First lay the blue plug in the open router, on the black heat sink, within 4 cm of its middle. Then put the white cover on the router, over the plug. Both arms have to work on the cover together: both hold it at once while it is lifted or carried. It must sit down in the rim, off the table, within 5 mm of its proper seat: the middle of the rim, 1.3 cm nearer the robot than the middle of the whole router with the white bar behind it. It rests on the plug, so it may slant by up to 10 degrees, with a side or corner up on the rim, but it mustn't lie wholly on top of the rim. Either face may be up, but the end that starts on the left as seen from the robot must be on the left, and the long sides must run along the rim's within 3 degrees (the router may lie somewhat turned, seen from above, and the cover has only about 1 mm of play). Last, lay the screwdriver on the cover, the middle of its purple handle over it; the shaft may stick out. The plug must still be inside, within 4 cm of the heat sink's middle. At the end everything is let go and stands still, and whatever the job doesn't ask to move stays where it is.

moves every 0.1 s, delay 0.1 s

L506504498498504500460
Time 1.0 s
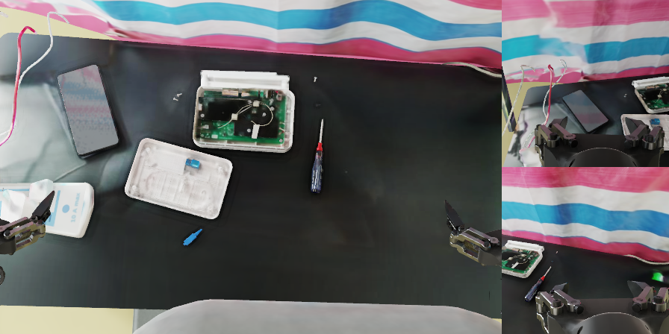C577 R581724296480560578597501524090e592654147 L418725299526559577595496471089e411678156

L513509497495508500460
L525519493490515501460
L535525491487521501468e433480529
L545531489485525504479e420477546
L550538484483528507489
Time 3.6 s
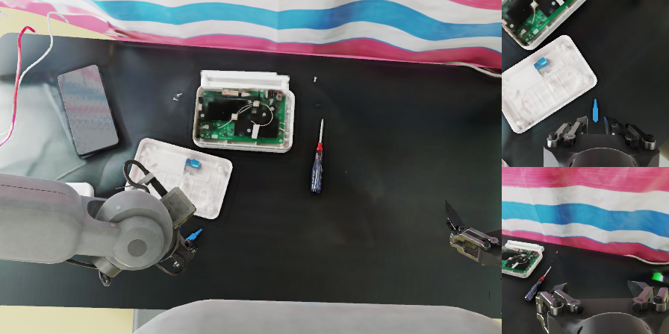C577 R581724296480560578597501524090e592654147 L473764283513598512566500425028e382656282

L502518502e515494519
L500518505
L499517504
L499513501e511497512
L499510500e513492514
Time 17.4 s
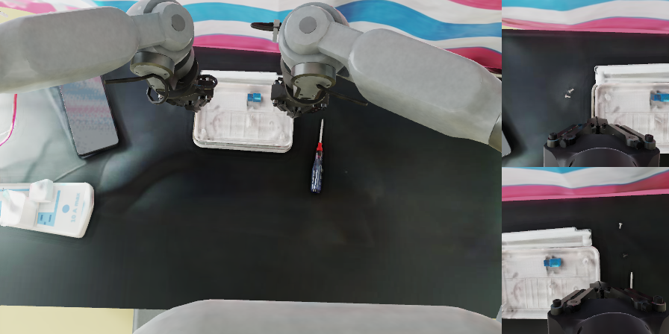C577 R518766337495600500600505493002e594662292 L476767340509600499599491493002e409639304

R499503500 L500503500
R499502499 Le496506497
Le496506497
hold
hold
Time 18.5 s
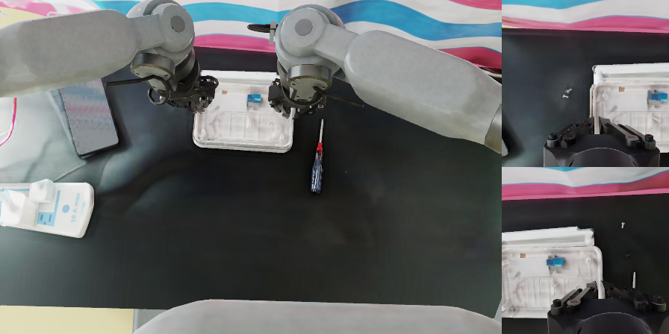C577 R517766337495600501600505493010e593662292 L477767340510600499599490493010e407642303

R503492501 L497492501e492503495
R503488502 L499490500
R504486502 L498487499
R506488496502501499526 L490485500
R510491489503501499526 L483485500501500499500
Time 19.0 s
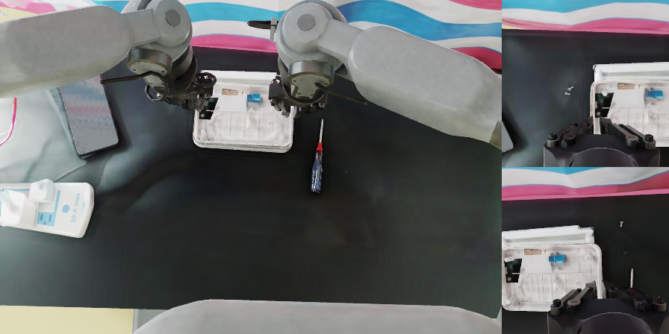C577 R517762337495600501600505493015e595660291 L476763339510600499599490493012e404641301

R515496478505501498518 L473486499500500499540e473496483
R519500473506502497505 L467487498500500499540e470496480
R520503465505502497500 L465487497500500499540
R521503465505502497500 L463486496500500499540
R521503467505502497500 L465486498501500499536
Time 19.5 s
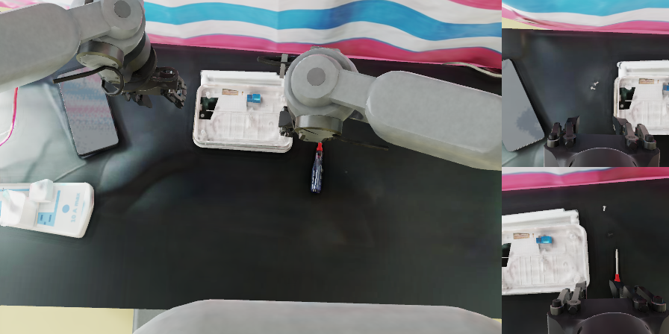C577 R523760325499599511599502489037e603659286 L462756339512599498599488493059e392638294

R519503469505502498500e517491489 L467488497501500499523
R515503476503501498500e512488494 L477491497500500499509
R512501485502500498500 L483494499
R507499495 L491496500
R505499498 L495499500
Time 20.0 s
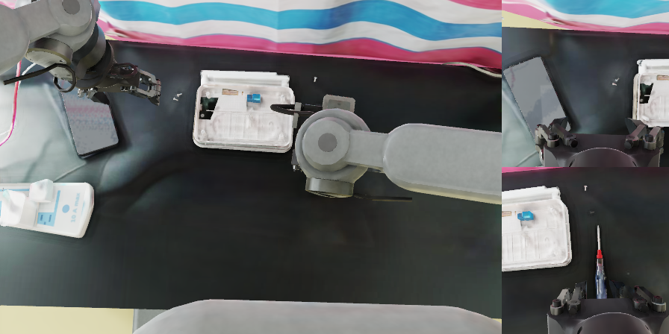C577 R528761314501598517599501487037e609657281 L451752338515599499599485493088e384633288

R504500500 L498500500
R504500500 L498500500
R504500501 L498500500
R504500501 L498500500
R503500501 L498500500
R503500501 L498500500
R503500501
R503500501
R503500501
R503500501
R502500501
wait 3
R501505501
R501511501
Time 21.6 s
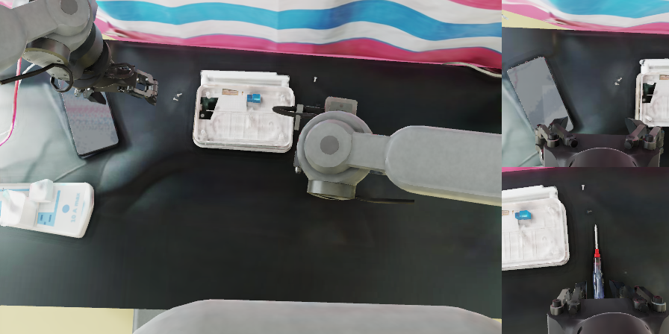C577 R529761314502598517599500487037e610658281 L450751338514599499599486493088e383632288

R501518500
R500521500
R500521499e494503505
R500520499e494502505
R500514500
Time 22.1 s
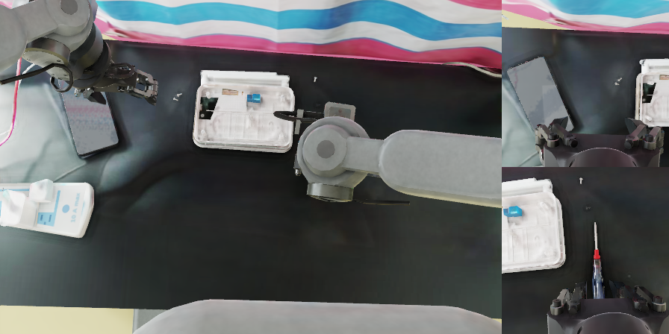C577 R529770314502598517599500487037e608660281 L450751338514599499599486493088e383632288

R500510500
R499505498500499500462
R499502498500499500463
R498501499500500500473
R498500499500500500485
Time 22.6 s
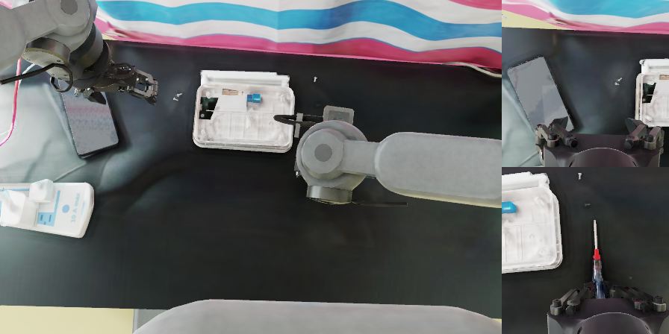C577 R530773315503598518599500487015e607660282 L450751338514599499599486493088e383632288

R499500499500500500485
R499501499500500500485
R499494499
R499487499
R498477500
R498471502
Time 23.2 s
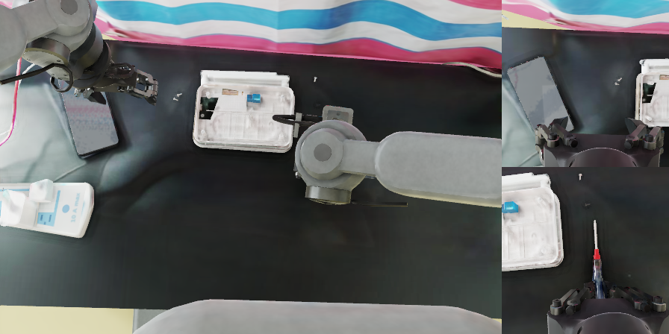C577 R530770314503598517599499487015e607659282 L450751338514599499599486493088e383632288

R498473502
R499479502
R499489501e502488502
R499495501e500491503
hold
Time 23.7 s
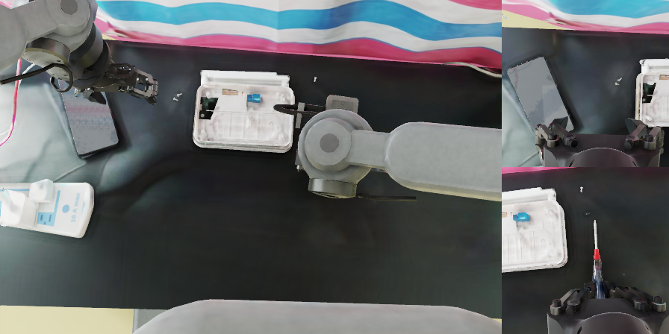C577 R530761314503598518599499487015e609654282 L450751338514599499599486493088e383632288

hold
R498500499
R498500499
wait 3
R495500502
R490500505
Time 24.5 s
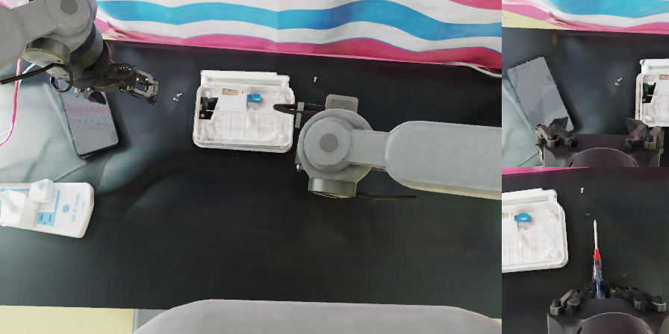C577 R529761314503598518599500487015e608654284 L450751338514599499599486493088e383632288

R480499512
R472499518
R462499523
R457499525e460501525
R453499525e456501525
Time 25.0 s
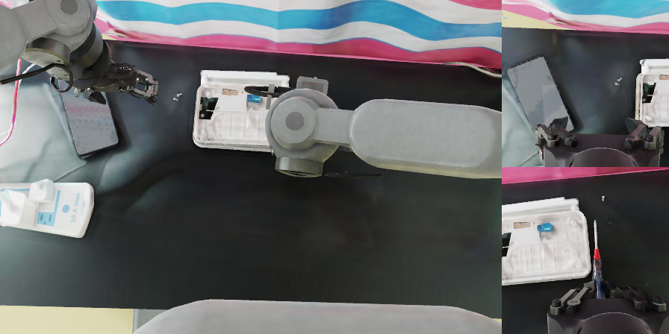C577 R518761322503598517599499487015e598656291 L450751338514599499599486493088e383632288

R453499527
R455499525
R457499524
R464500519
R471502515
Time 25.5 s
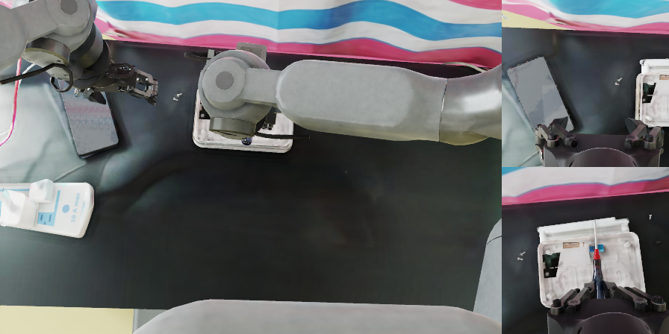C577 R497761334503598518599500487015e579657301 L450751338514599499599486493088e383632288

R483506508
R491508504e493512498
R498509501e499513496
R499510499
R500508499
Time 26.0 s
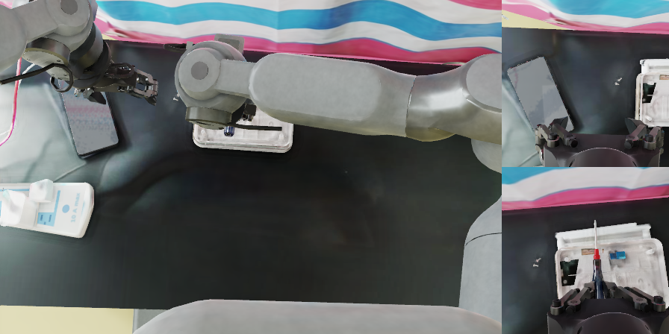C577 R491764338503598518599500487015e572661302 L450751338514599499599486493088e383632288

R500506500
R501504501
R501502501
hold
hold
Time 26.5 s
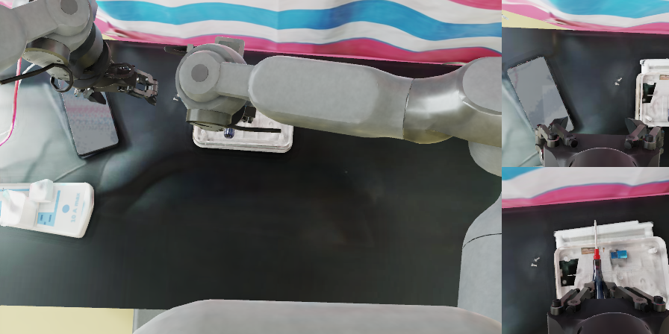C577 R491766338503598518599500487015e571662301 L450751338514599499599486493088e383632288

hold
R501500500500500500515
R500500500500500500515
R500498500500500500513
R500497500500500500505
R500494500
R500492500
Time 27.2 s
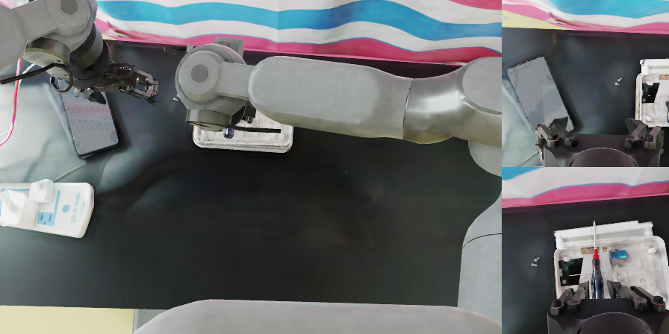C577 R491765338503598518599500488029e571662302 L450751338514599499599486493088e383632288

R501485501
R502479501
R510479502500500502500
R518483501
R533489501500500503540
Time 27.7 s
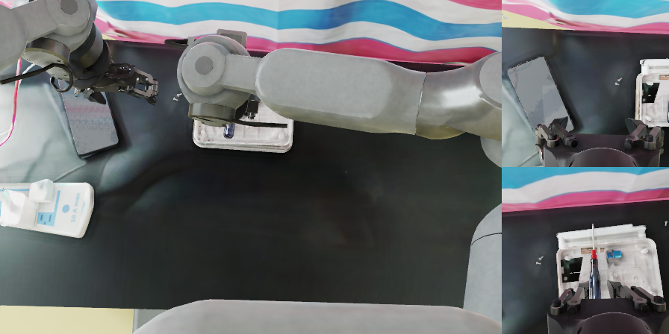C577 R493758337501598517599501488029e576658301 L450751338514599499599486493088e383632288

R540491500501500504540
R551493501501501504540
R554493500500500504530
R556493500500500503519
R556493500501501503509
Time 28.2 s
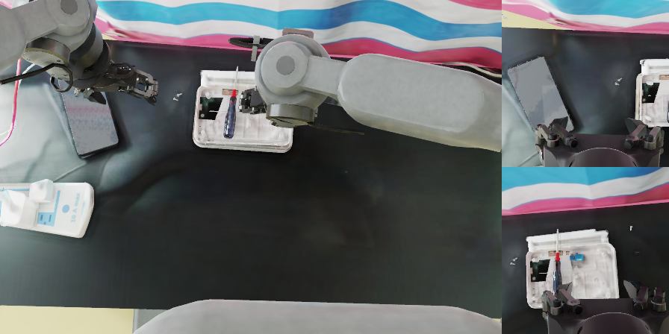C577 R512754336494598518599508491083e597654292 L450751338514599499599486493088e383632288

R550493499501501504500
R547494499500501503500
R535496500
R524497501501501501500e519499481
R511498500e510502488
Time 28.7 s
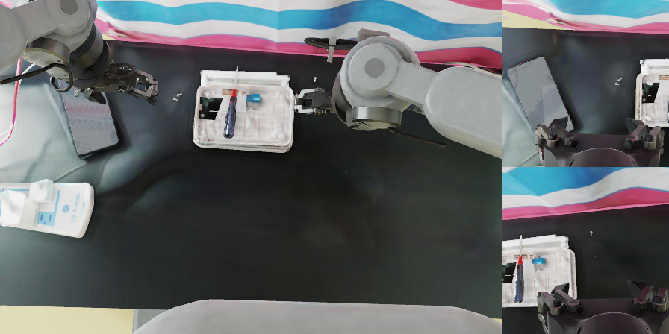C577 R532752335489598519599513491088e615649278 L450751338514599499599486493088e383632288

R505499499
hold
hold
hold
hold
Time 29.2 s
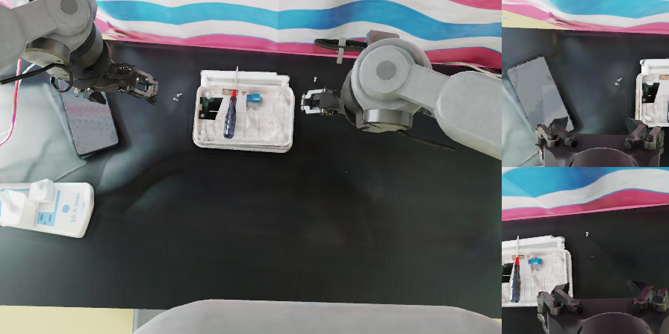C577 R534751334489597519599513491088e617650276 L450751338514599499599486493088e383632288

hold
hold
hold
hold
hold
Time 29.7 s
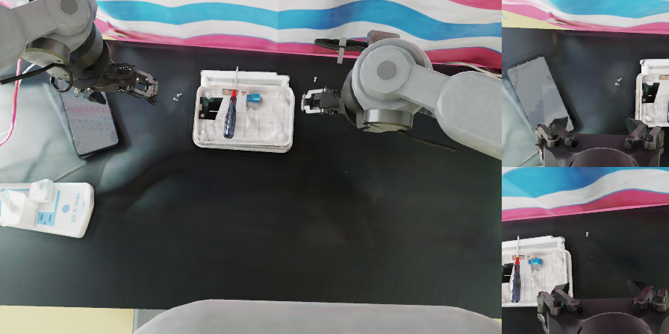C577 R534751334488597519599514491088e617650276 L450751338514599499599486493088e383632288

hold
hold
hold
hold
hold
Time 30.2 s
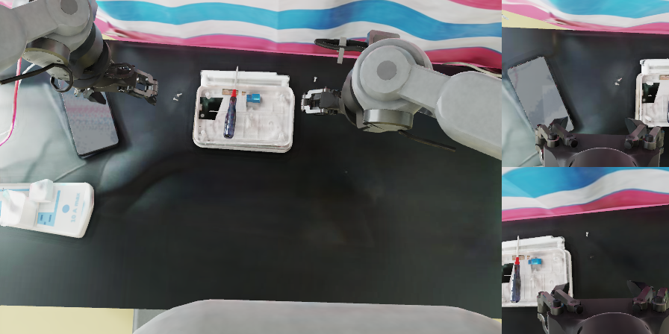C577 R534751334488597519599513491088e617650276 L450751338514599499599486493088e383632288

done
